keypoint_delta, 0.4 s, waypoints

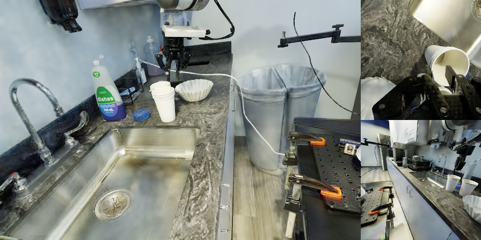R -60 223 761, -17 98 -9, -91 -19 -37, 30. Camera 391, -7 47 88, 99 15 0

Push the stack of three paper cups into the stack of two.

R498541510494499503503500504
